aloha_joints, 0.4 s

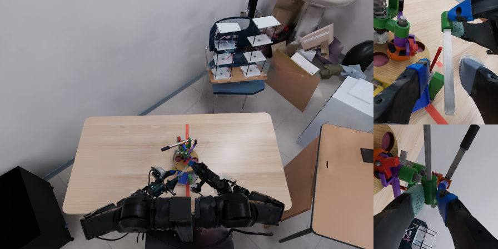R joints 8 52 -57 109 -66 -1 -10, 266 -27 201, 68 67 -31, 7 35 93, 14. L joints 7 -59 49 114 -48 -1 -14, 219 42 202, 62 -74 -25, -68 -67 29, 28. Camera -131 -18 1224, 52 1 -86, -2 -100 -2
[0.118, -1.029, 0.859, 1.983, -0.839, -0.025, -0.244, 0.30, 0.134, 0.906, -0.994, 1.909, -1.147, -0.025, -0.179, 0.15]

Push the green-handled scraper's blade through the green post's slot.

[0.114, -1.007, 0.867, 2.010, -0.849, 0.011, -0.199, 0.29, 0.149, 0.909, -0.998, 1.904, -1.155, -0.027, -0.154, 0.01]
